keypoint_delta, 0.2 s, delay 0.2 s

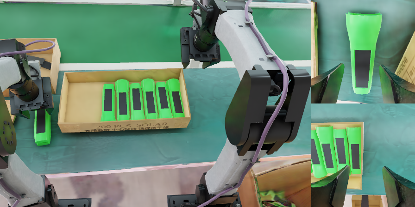R 169 530 520, -4 89 45, 100 0 9, 57. L -305 667 402, -8 95 29, 97 0 25, 60. Camera 718, 8 82 57, 100 -9 0

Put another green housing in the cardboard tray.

R500500500496500500504500500 L500513501503498506495498504
